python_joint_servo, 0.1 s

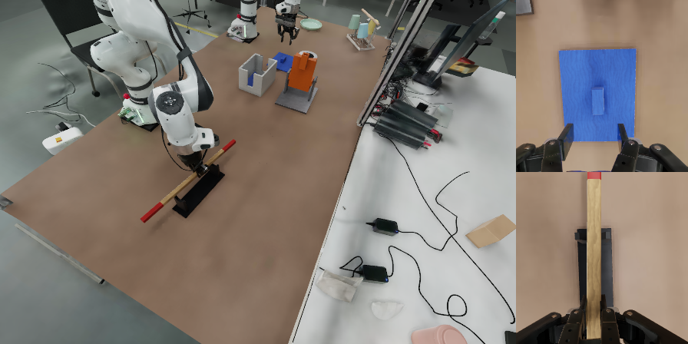R joints -13 12 -16 -130 13 139 -122, 467 -768 123, 1 10 -99, 99 -11 0, 17. L joints 20 -12 -49 -153 -14 144 76, 370 348 135, 0 0 -100, -100 3 0, 57. Camera 854 -1140 861, -21 54 -82, 89 45 7
right.servo_j([-0.223, 0.210, -0.286, -2.271, 0.222, 2.422, -2.122])
right.gripper.move(0.017)
left.servo_j([0.353, -0.211, -0.863, -2.669, -0.238, 2.518, 1.319])
left.gripper.move(0.057)

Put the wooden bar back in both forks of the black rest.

right.servo_j([-0.231, 0.226, -0.282, -2.266, 0.253, 2.424, -2.166])
right.gripper.move(0.000)
left.servo_j([0.395, -0.114, -0.898, -2.676, -0.133, 2.600, 1.236])
